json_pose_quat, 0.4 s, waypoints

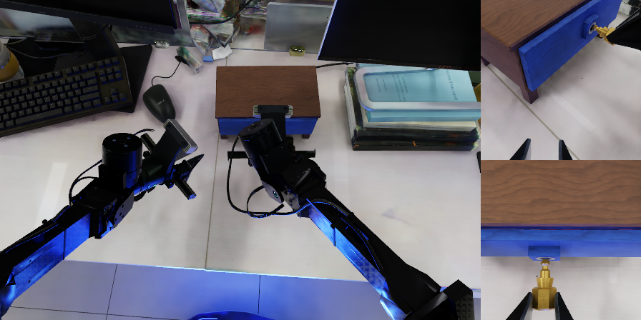R 458 -41 92, 66 5 -75, 8 -100 0, 18. L 423 112 92, 59 -63 -50, -72 -69 1, 20. Camera 145 -5 769, 37 3 -93, 7 -100 0
{"right": {"position": [0.458, -0.041, 0.092], "rotation": [0.015, -0.934, -0.038, -0.354], "gripper": 0.018}, "left": {"position": [0.423, 0.112, 0.092], "rotation": [0.200, 0.796, -0.340, 0.459], "gripper": 0.020}}

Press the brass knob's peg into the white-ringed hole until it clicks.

{"right": {"position": [0.461, -0.041, 0.090], "rotation": [0.015, -0.935, -0.039, -0.352], "gripper": 0.000}, "left": {"position": [0.423, 0.112, 0.093]}}
